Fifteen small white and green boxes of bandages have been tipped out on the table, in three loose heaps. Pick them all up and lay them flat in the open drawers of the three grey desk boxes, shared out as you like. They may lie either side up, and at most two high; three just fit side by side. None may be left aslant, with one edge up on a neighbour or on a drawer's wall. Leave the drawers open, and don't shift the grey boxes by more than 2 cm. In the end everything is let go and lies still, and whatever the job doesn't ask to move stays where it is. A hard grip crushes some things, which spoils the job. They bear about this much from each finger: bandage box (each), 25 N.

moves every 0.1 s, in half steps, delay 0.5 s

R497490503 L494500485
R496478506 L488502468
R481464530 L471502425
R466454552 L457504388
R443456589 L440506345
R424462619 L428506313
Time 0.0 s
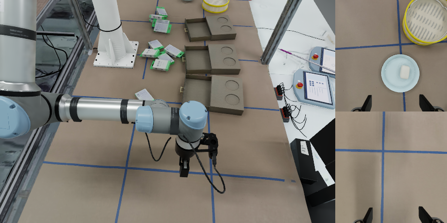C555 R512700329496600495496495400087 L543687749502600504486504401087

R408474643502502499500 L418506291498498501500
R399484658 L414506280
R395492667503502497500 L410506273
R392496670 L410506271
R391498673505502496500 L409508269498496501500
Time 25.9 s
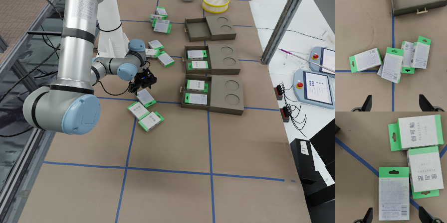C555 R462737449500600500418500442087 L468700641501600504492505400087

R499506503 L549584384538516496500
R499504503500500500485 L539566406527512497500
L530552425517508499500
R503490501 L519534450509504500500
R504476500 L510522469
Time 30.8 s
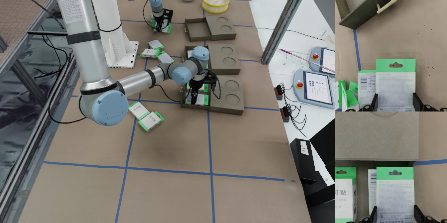C555 R533736438500600500487500401075 L485741614510591541478542412065

R327480465503550501500 L581404480486488498500
R313486463503558501500 L628422467473478499500
R305490460502562504500 L665440458464472498500
R302492458502564504500 L692462450456466500500
R300494459502566504500 L707480448452462500500
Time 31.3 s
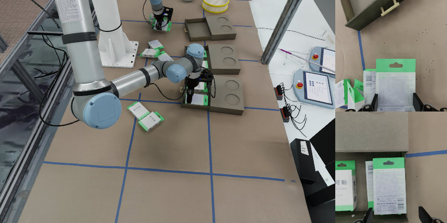C555 R528732437500600500484500401087 L485737614510591541478542412065

R300496459502566504500 L717494446451460502500
R302496458501564502500 L718504445449458503500
R316496461501554502500 L709516449456462504500
R331494463501544502500 L697524452460468504500
R365494472503530501500 L660526462473478503500
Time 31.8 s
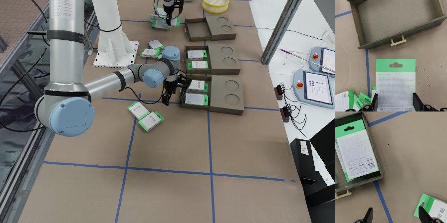C555 R498730430499600501455501411087 L504725610506595529489530405065

R394494479503518501500 L627526470482486504500
R431496487502510499500 L584518482490492502500
R457496493 L552512488494496501500
R477498497 L528506494
R488498499 L516502497
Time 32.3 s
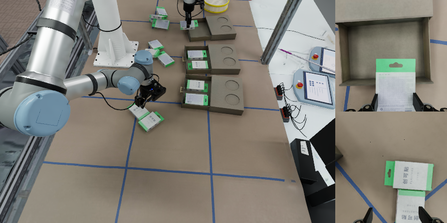C555 R469730424498600502430500428087 L534727601501600506508506401065

R496498500 L508500499
L506498499
L504498500
hold
hold
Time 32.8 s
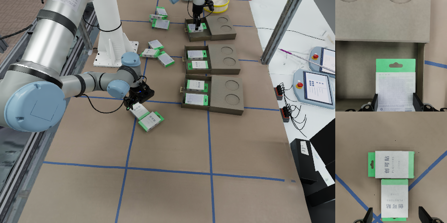C555 R459729422499600503426501433087 L547730598500600500512500401065

hold
hold
hold
R500514500 L507506497
R501524502 L519510494
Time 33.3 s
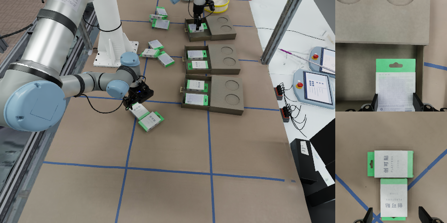C555 R458729422499600503426501433087 L548730598500600500513500401065

R499552503498500501500 L527534492
R500576504 L532556493
R499584503 L525568493
R499584503 L517574495
R499570503 L507566497
R499556503 L501556497
R499538503500500500484 L499540498
R499524503500500500484 L497526499
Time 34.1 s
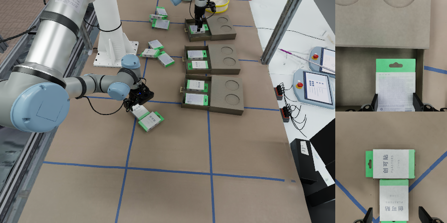C555 R458734422499600502426501433087 L551733598500600500513500401065

R499514503500500500484 L497516499500500500513
R499508503 L497510497500500500513
R501506502500500500490 L497494497500500500513
R501504502 L497480497500500500513
R497490503 L496452500
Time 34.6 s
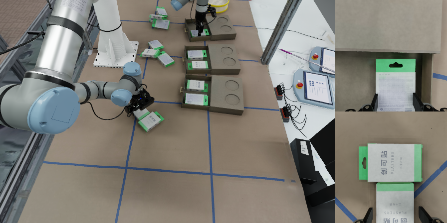C555 R458744422498600502426500433087 L553742597500600500513500401065

R496474506 L493424503
R490440513 L472414534501510502508
R488408518 L449412562499518503509
R516394537500496500500 L418428596499542507508
R548388553500490500500 L394444621496562511508
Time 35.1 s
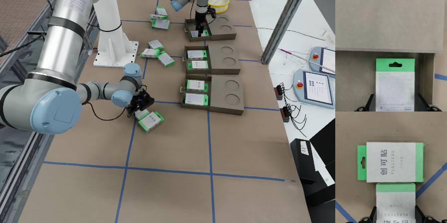C555 R458745422498600502426500433072 L552742597500600500513500401078

R599406576500478500500 L379462637492580512500
R642426594500466500500 L370476645491592515500
R676448606500456500500 L365486649489598514500
R696466612499448498500 L363490650487602515500
R707478612499444498500 L362492653484602514500
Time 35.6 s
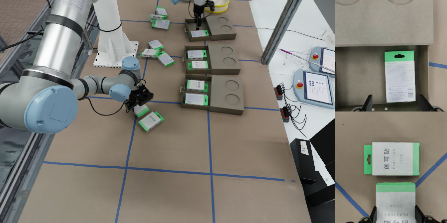C555 R457738424498600502426500433072 L548732601499600499508499400085

R713486611499442498500 L361494651482604514500
R716490612500442500500 L361496651480604513500
R717492614500440500500 L361496651478604514500
R717498614500442500500 L359496652475602513500
R715502615500442500500 L358496653475600513500
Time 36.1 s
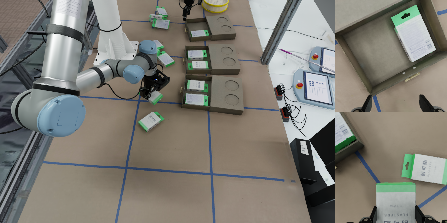C555 R478727439498600502439500420072 L528728624491600497460494409087

R704510611500450500500 L365496645478582510500
R693518605500458500500 L373496637482566508500
R656520586500472500500 L394496612487544506500
R624520568500482500500 L416496587491528504500
R580514543500490500500 L443498558495516502500
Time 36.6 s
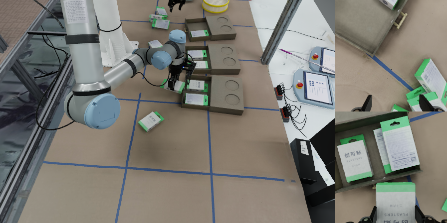C555 R507726454498600501464500407072 L510727645482598495423483439087

R551508526 L465498535498508501500
R527504512 L480498520
R515500504 L489498509
R507498501 L493498505
R504498500 L496498502
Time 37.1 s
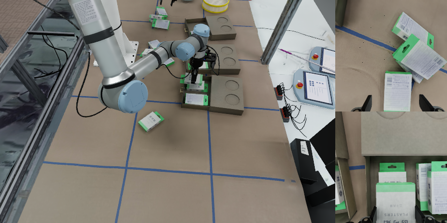C555 R536729471498600500486500401072 L491727666475597493407474473087

hold
hold
hold
hold
hold
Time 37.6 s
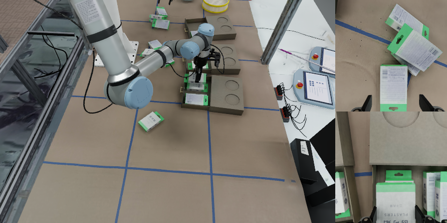C555 R541730473498600500487500401072 L488727669475597493407474476087

R510504502 L497512499
R519508504 L495524498
R527522506 L488552497
R530534509 L483576497
R523542507 L482582495
R516544506 L482582493
R509534509 L484568494
R504526514 L489554494
R501516513 L491538495498500501478
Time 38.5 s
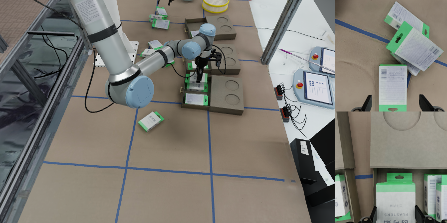C555 R543731473498600500487500401072 L486729669475597493406474476087

R500510511 L497524497498500501478
R499506507497502499507 L498514496498500501478
R498506505497502499507 L501508497
R497494503500500500507 L501504497500500500492
R497482503500500500507
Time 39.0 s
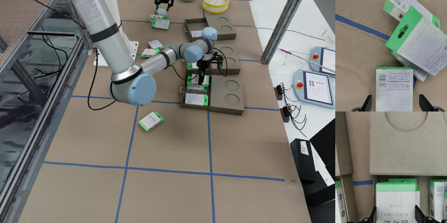C555 R546736474498600501487500401072 L484740668475597493406474476087

R485466491500498500513 L502490499
R476452480500498500508 L504476500
R448452447500492500509 L509444500
R421458419500486500509 L516414502
R394468394500472500505 L543408483502490499500
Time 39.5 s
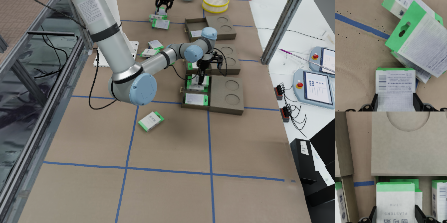C555 R546737475499600500487500401076 L483742668475596492407473476065

R375478376502460499500 L567412464505480498500
R364486366501450497500 L600432438513454494500
R356492363501444497500 L625452416518430492500
R351496360501440497500 L641472403524410489500
R350498359501438497500 L649486397525398487500
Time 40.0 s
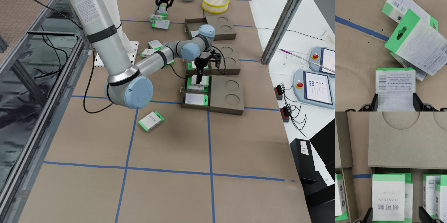C555 R540731471499600500490500401087 L484737668475596493406474476065

R350498359501438497500 L652496393525390487500
R350498359501438497500 L652504393524386485500
R350498359501436497500 L654506393521384484500
R351498356501436497500 L654508393519384483500
R351498356501438497500 L654508393517384484500
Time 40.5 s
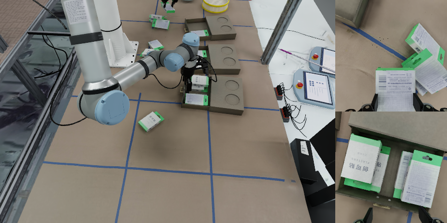C555 R521729451500600500515500401087 L499728659479598494415479451065

R351498356501442497500 L654508393514384483500
R360498367499454498500 L653508391511396484500
R371498378499464498500 L651508392509408485500
R398498403500476500500 L628506408506434489500
R420498424500486500500 L607504424503456492500
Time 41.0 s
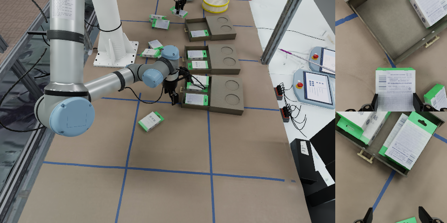C555 R498729429501600501546500411087 L521728643489599497456493411065

R448498451500492500500 L572502451502474495500
R467498471 L546500471501486497500
R482498484 L528500483501494497500
R490498491 L516500493
R494498496 L509500496
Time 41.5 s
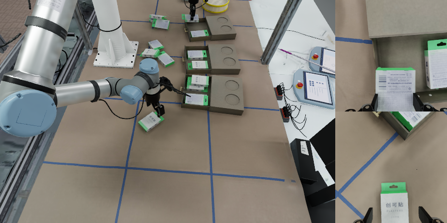C555 R480730412502600501564500423087 L541730629498600499502500400065

R497498497 L506498499
L504498500
hold
hold
hold
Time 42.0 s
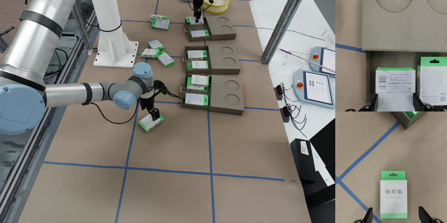C555 R474729405502600501567500425087 L549730623500600500512500401065

hold
hold
R501512502 L508506503
R501524502 L516512506
R501552502 L522536510
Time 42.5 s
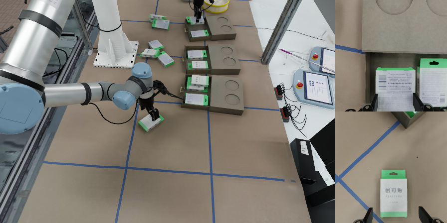C555 R473729405502600501567500426087 L550730623500600500513500401065

R501578502 L524558509
R501586502 L518570507
R501586502 L511574504
R501570502 L504566500
R501556502 L499554498
R501538502500500500484 L499538498
R500524500500500500484 L497524497
R500514500500500500484 L497514497500500500513
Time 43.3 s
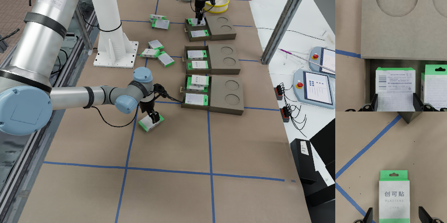C555 R474737405502600501567500426087 L553736624500600500513500401065

R500508500 L497508497500500500513
R500506500500500500491 L497494497498500501513
R500504500 L497482497498500501513
R500490500 L497452497
R500476500 L496426500
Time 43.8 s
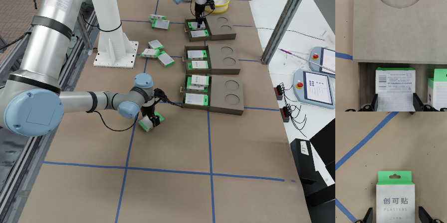C555 R474744406501600501567500426084 L554743624500600500513500401065

R504446505 L474402511496504502508
R510418507500502500500 L452388519494506501509
R539408533500514500500 L407396532486514502509
R567406558500524500500 L371408544478520505508
R602424588500542500500 L341432551472526506500
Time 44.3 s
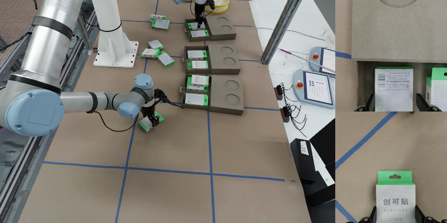C555 R474745406501600501567500426072 L553741624500600500513500401078

R632442615500558500500 L321450555466530506500
R649464629500568500500 L309468558463532505500
R660478639500576500500 L301480560461534506500
R666490643500578500500 L297488561460534504500
R669496644500580500500 L297490561460534503500
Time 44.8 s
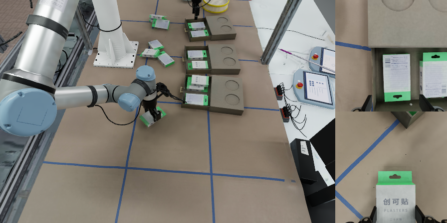C555 R476736408501600501565500424072 L546728626499600496510496401087

R670500646500582500500 L296492562461532502500
R671502645500582500500 L296492562461530500500
R662502638500570500500 L310492560467524499500
R653502629500558500500 L325492555473520499500
R623500605500540500500 L360494544482514499500
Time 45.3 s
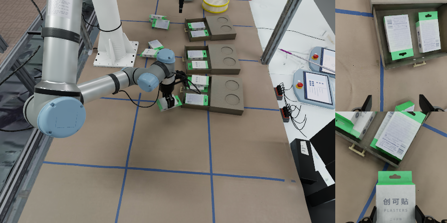C555 R499730428502600501534500406072 L517722636494597476492476403087

R598500583500526500500 L391494535489508500500
R566500554500514500500 L427496523496504500500
R541500532500508500500 L456496515
R523500516 L475496509
R511500506 L488498503
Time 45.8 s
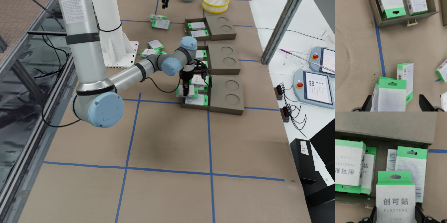C555 R524730449502600500496500400072 L488722645490591460479459411087

R505500502 L494498501
L496498500
hold
hold
hold
